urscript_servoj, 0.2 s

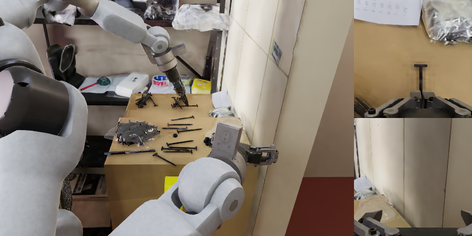R joints -104 58 70 133 43 -32 -22, 425 -334 198, 93 28 -24, 28 -96 -1, 102. L joints -38 -72 117 -58 -117 34 19, 702 115 30, 32 -27 -91, -63 -78 1, 4. Camera -141 -630 595, 63 60 -49, 69 -72 1
servoj([-1.8170, 1.0059, 1.2195, 2.3293, 0.7464, -0.5627, -0.3909]) # right
rq_move(0) # right
servoj([-0.6632, -1.2633, 2.0416, -1.0093, -2.0428, 0.5862, 0.3311]) # left
rq_move(246) # left

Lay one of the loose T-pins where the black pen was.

servoj([-0.6592, -1.2926, 2.0949, -0.9938, -2.0781, 0.5533, 0.3442]) # left
rq_move(255) # left
